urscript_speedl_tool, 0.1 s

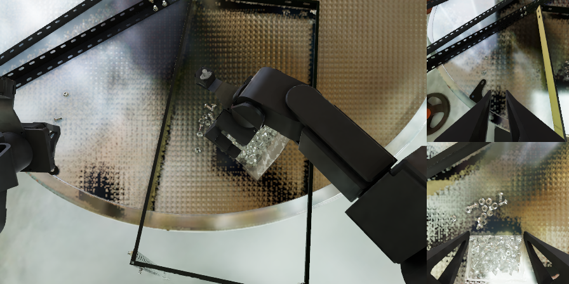R 9 590 279, -25 95 19, 58 -1 81, 97. L -304 504 231, 5 75 66, 100 -1 -6, 26. Camera 607, -5 92 38, 100 5 0

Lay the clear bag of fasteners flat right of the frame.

speedl(in_tool([0.008, 0.013, -0.008, 0.05, 0.04, 0.02]), a=5) # right
rq_move(113) # right
speedl(in_tool([0.000, 0.000, 0.000, 0.00, 0.00, 0.00]), a=5) # left
rq_move(184) # left
